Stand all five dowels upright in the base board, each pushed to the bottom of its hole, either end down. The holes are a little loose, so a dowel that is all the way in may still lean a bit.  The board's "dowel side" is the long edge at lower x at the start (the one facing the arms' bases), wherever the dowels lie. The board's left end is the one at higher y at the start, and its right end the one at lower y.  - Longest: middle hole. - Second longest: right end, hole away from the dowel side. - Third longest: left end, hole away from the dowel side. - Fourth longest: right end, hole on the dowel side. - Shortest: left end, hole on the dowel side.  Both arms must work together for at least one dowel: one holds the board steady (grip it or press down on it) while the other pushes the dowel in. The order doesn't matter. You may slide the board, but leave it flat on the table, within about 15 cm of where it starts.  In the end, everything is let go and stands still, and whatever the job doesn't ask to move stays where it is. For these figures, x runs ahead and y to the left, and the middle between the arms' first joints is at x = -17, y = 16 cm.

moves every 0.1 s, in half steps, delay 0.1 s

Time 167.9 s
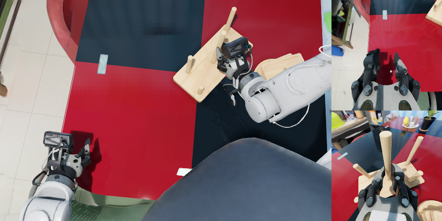C575 R541717362454526585588503547014e603629315 L435719285509557582599501489035e439682155

R503504499
R503504499
R503504499
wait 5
R500500500500500500523
R502500501500500500523
R511486481496500498518
R519472462493500497500
R519460456490500498500e564464469
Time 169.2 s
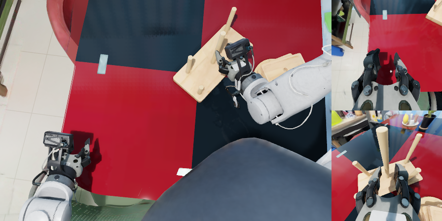C575 R543718360454528584588502547035e604628314 L435719285509557582599501489035e439682155

R519454458490500498500e564460465
R519450462492502499500
R513450466492500499500
R509456475493498497500
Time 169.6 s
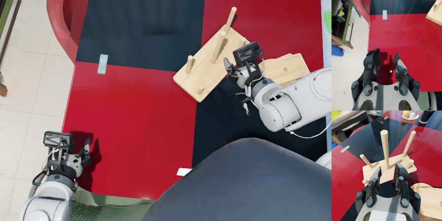C575 R548711350456538581589503546035e614618308 L435719285509557582599501489035e439682155

R506460481493498497500
R500474491
R494484499
R496492500
